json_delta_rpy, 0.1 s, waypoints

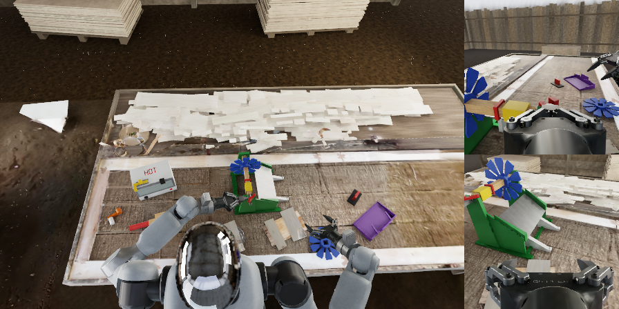R 300 -456 204, 76 33 -56, 39 -92 -2, 102. L 400 -147 243, 26 -93 -27, -96 -26 0, 0. Camera -109 -34 1412, 54 -3 -84, -4 -100 2

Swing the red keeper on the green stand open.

{"left": {"position": {"x": -5.5, "y": -5.6, "z": -0.4}, "rotation": {"roll": 0.0, "pitch": 0.6, "yaw": -0.2}}}
